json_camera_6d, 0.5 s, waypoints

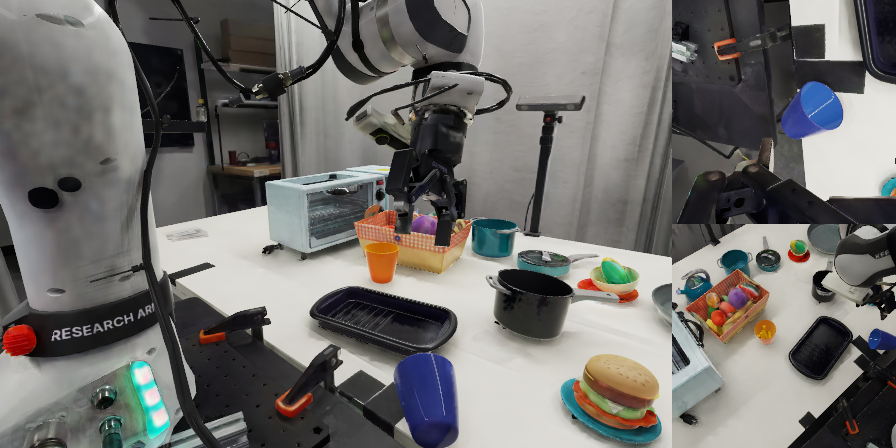R 116 23 484, -17 98 -13, 73 21 65, 88. Camera 351, -3 -97 -26
{"arm": {"position": [0.116, 0.023, 0.484], "rotation": [-0.663, -0.015, 0.748, 0.729, 0.211, 0.651], "gripper": 0.088}}

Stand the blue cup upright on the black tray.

{"arm": {"position": [0.118, 0.166, 0.440], "rotation": [-0.064, 0.195, 0.979, 0.986, 0.164, 0.031], "gripper": 0.088}}
